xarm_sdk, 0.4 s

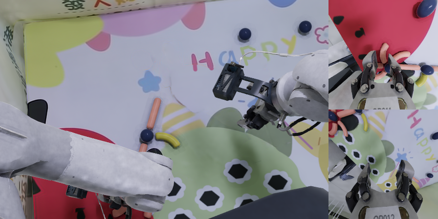R 367 -175 193, 20 28 -94, 81 -58 0, 74. L 265 159 41, 13 41 -90, 95 -33 -1, 30. Camera 116 50 1042, 31 -5 -95, -15 -99 0
right.set_servo_cartesian([367.2, -174.6, 193.0, 180.0, -19.9, 54.6])
right.set_gripper_position(501)
left.set_servo_cartesian([264.7, 158.7, 41.0, -179.5, -25.3, 70.8])
left.set_gripper_position(199)

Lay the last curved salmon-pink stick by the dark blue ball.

right.set_servo_cartesian([367.5, -174.5, 193.3, 179.9, -19.9, 54.5])
right.set_gripper_position(506)
left.set_servo_cartesian([265.9, 157.0, 82.1, -179.8, -25.1, 70.6])
left.set_gripper_position(401)
